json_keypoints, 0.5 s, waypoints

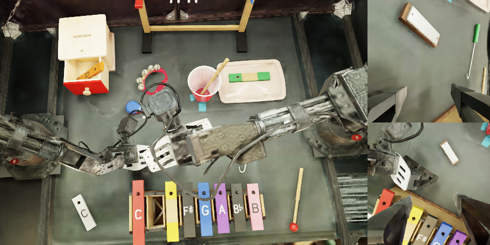R -71 34 230, 23 25 -94, 46 -88 -12, 60. L -64 62 47, 16 -73 -67, -4 -68 73, 59. Camera -201 6 854, 28 0 -96, -6 -100 -1
{"right": {"points": [-99.1, 4.9, 342.9, -89.5, 69.7, 234.7, -53.1, -0.9, 225.2]}, "left": {"points": [-83.5, 149.0, 127.0, -65.9, 34.8, 76.0, -62.4, 88.7, 18.0]}}

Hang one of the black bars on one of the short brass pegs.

{"right": {"points": [-162.8, 3.1, 353.1, -188.8, 47.1, 237.4, -184.6, -32.7, 233.8]}, "left": {"points": [-83.5, 149.0, 127.0, -65.9, 34.8, 76.0, -62.5, 88.7, 18.0]}}
